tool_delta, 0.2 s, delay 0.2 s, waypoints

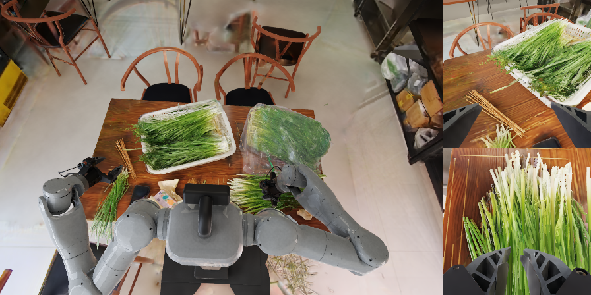R 214 1118 354, -34 94 3, 6 -1 100, 17. L -433 961 433, 33 59 74, 91 3 -42, 79. Camera 1213, 2 88 47, 100 -2 0

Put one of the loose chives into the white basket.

R499487506501500499499
